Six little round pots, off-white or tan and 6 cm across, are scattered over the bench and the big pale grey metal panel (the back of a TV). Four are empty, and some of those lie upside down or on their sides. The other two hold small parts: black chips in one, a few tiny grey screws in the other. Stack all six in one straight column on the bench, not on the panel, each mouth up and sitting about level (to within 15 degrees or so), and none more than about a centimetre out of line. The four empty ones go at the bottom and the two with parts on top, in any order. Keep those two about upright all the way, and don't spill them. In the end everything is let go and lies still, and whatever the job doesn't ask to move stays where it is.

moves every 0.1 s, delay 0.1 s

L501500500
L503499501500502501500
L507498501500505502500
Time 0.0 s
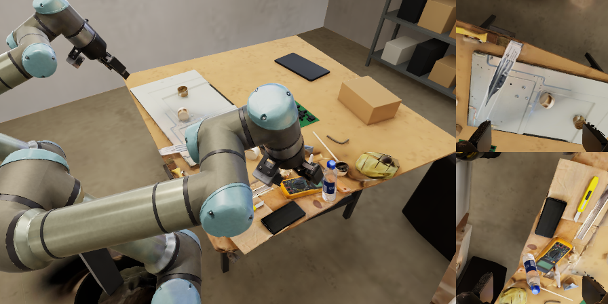C544 R540643381530589535424500565088 L405641498533588535426500567087

L512497502500508504500
L516496503500510505500
L521496504500512507500
L525495504500514507500
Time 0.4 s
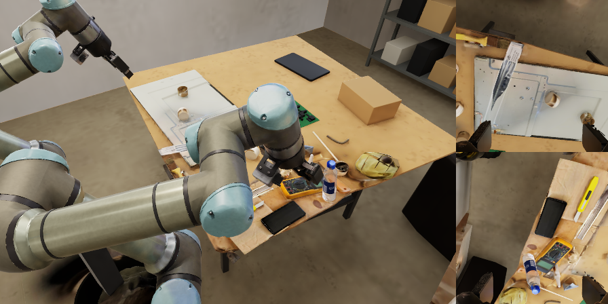C544 R540643381530589535424500565088 L409640499531589532433497574087

L529496505500517508500
L532496506500519508500
L535498507500521509500
L539499507500522510500
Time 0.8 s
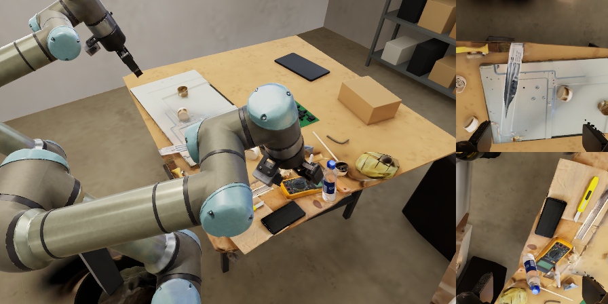C544 R540643381530589535424500565088 L420639501529592526451491587087

L542501507499524510500
L546503507498526510500
L548506507498528509500
L551509508498529509500
